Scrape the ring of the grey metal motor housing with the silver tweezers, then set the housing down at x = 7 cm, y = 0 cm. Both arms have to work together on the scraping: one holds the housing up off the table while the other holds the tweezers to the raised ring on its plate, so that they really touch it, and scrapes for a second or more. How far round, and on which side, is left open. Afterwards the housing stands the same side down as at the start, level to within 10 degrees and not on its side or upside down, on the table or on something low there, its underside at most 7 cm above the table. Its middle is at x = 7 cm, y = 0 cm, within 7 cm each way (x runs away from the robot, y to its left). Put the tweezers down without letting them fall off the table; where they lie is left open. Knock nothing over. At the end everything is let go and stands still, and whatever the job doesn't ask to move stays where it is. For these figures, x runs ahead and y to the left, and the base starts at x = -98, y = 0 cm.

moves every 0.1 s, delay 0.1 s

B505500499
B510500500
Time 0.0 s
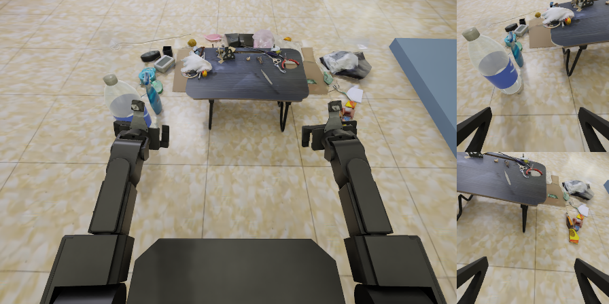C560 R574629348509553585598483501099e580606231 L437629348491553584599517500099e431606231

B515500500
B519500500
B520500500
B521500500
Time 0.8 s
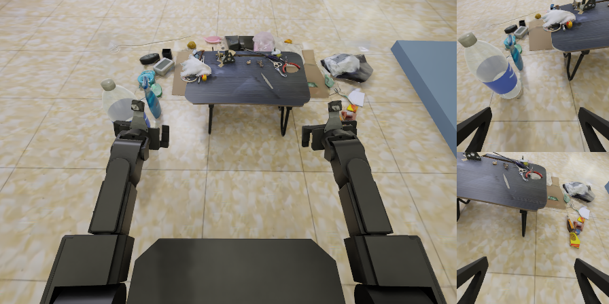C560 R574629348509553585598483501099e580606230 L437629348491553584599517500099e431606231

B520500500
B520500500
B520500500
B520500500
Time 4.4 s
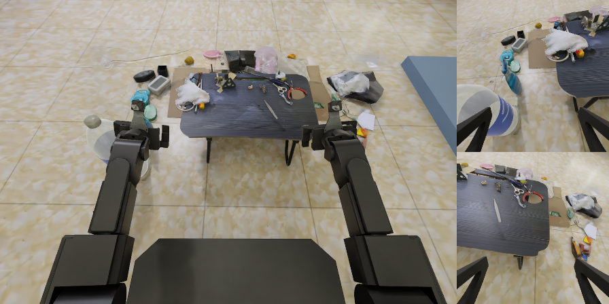C560 R574628348509553585598483501099e580606230 L437629348491553584599517500099e431606231

B521500500
B521500500
B521500500
B520500500
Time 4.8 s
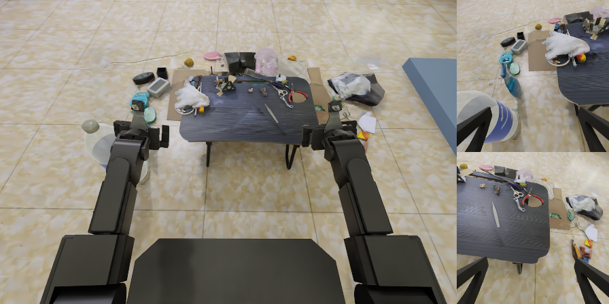C560 R574628348509553585598483501099e580606230 L437629348491553584599517500099e431606231

B520500500
B520500500
B520500500
B521500500
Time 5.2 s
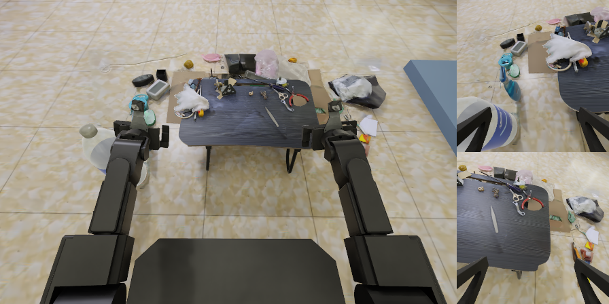C560 R574628348509553585598483501099e580606230 L437629348491553584599517500099e431606231

B521500500
B521500500
B521500500
B521500500
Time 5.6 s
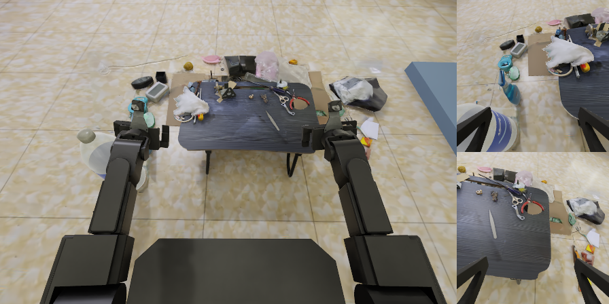C560 R574628348509553585598483501099e580606230 L437629348491553584599517500099e431606231

B521500500
B520500500
B520500500
B520500500
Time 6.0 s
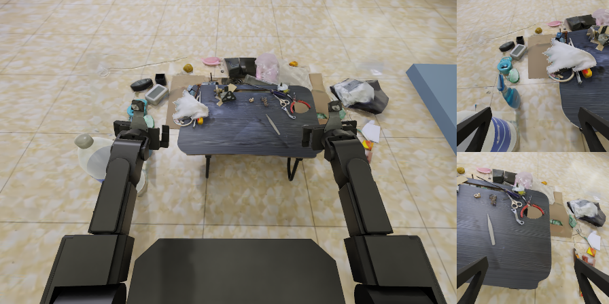C560 R574628348509553585598483501099e580606230 L437629348491553584599517500099e431606231

B520500500
B521500500
B521500500
B521500500
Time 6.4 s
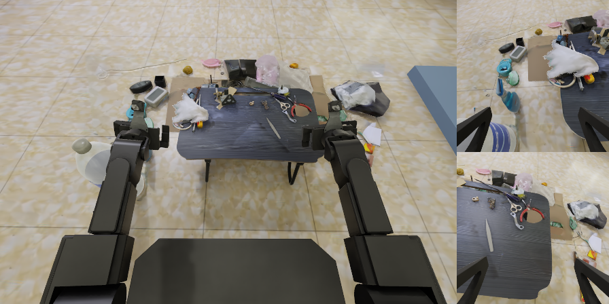C560 R574628348509553585598483501099e580606230 L437629348491553584599517500099e431606231

B521500500
B521500500
B521500500
B520500500
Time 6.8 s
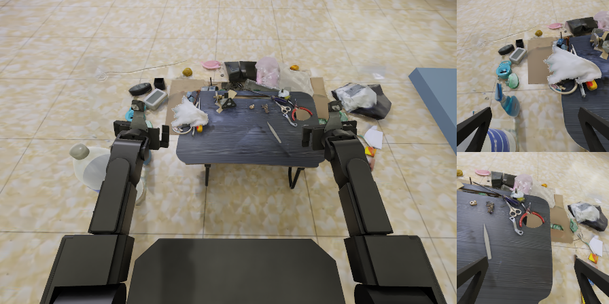C560 R574628348509553585598483501099e580606230 L437629348491553584599517500099e431606231

B520500500
B520500500
B520500500
B521500500
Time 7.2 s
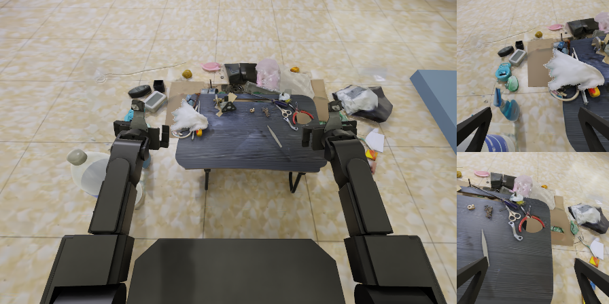C560 R574628348509553585598483501099e580606230 L437629348491553584599517500099e431606231

B521500500
B521500500
B521500500
B521500500
